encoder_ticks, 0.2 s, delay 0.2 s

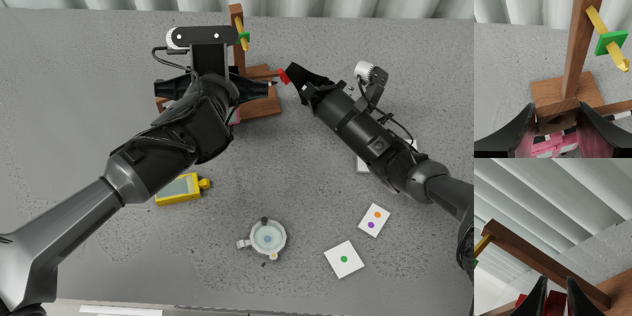R joints 16 110 -58 -30 -54 75, 463 -54 132, 74 67 2, 41 -42 -81, 13. L joints -44 97 -88 45 51 -62, 414 74 185, 79 3 -62, 3 -100 0, 30. Camera -1 -5 715, 46 7 -88, 6 -100 -4
2230,3305,1388,1710,1439,2905,13,1546,3151,1046,2562,2625,1344,30

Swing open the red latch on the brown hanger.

2231,3280,1377,1708,1461,2561,12,1545,3151,1044,2562,2625,1345,0
